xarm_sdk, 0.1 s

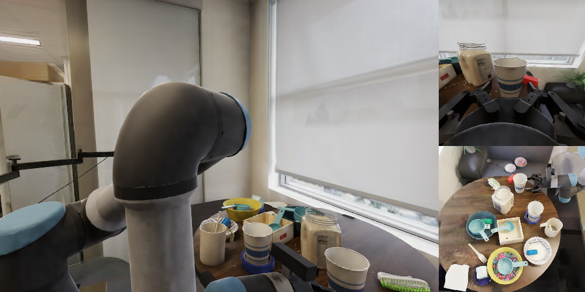R 582 -262 64, 98 0 -21, 0 -100 0, 85. Camera 161 -549 409, 44 89 -8, 90 -44 -1
arm.set_servo_cartesian([582.2, -261.7, 64.2, 179.2, -77.9, 0.8])
arm.set_gripper_position(849)

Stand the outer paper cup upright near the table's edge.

arm.set_servo_cartesian([615.0, -261.7, 57.2, 179.6, -77.8, 0.5])
arm.set_gripper_position(850)
